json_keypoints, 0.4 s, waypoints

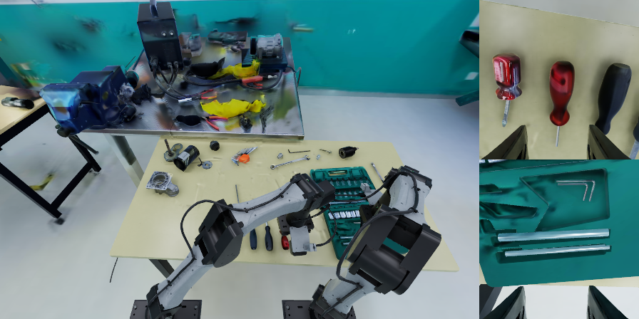R 223 -415 111, 0 0 -100, 1 -100 0, 44. L 220 -162 85, 1 5 -100, -13 99 5, 43. Camera -113 -15 809, 68 2 -74, 1 -100 -3
{"right": {"points": [223.2, -415.3, 230.8, 222.6, -383.6, 110.8, 223.0, -447.1, 110.9]}, "left": {"points": [219.6, -167.2, 205.3, 216.3, -130.4, 86.9, 224.2, -192.9, 84.0]}}

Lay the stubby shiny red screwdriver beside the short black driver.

{"right": {"points": [223.3, -415.3, 230.6, 223.3, -383.2, 110.6, 223.5, -447.6, 110.7]}, "left": {"points": [223.9, -137.2, 234.0, 220.6, -104.8, 114.0, 231.3, -168.4, 113.9]}}
